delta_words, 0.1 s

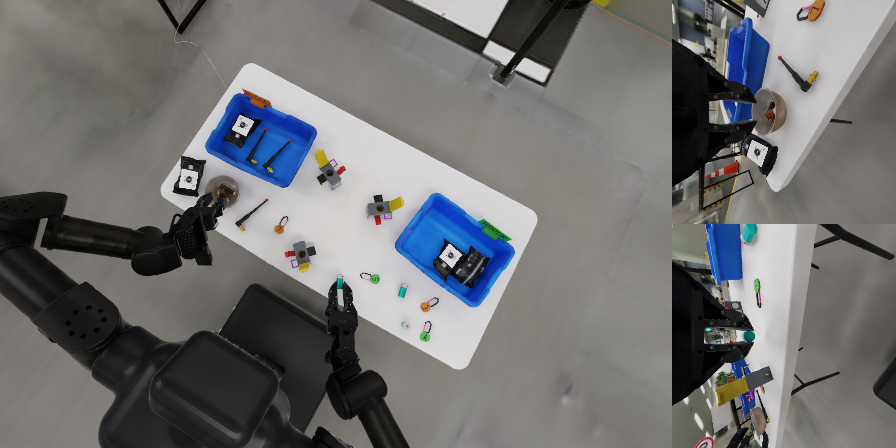R 7 1091 -6, -4 62 78, -98 -20 10, 22. L -388 1060 276, 1 75 67, -100 1 1, 33. Camera 1152, 0 98 17, 100 0 0

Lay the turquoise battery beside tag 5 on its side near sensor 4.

R left 8 down 5 away 1 tipaway 1 ccw 2 tipright 5 close 22 L right 0
